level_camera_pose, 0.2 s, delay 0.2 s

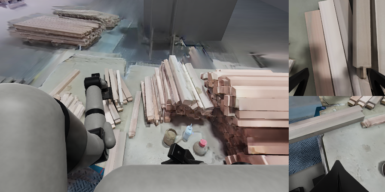R 76 534 181, -74 58 34, 41 -1 91, 0. L -244 588 567, -14 84 53, 97 1 25, 88. Base. Camera 681, 0 71 70, 100 -1 0
R519633295426558534541499591000 L439647392486584553597501525088 B500500500

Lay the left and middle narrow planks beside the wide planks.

L439647392486584552597501525089 B519498500
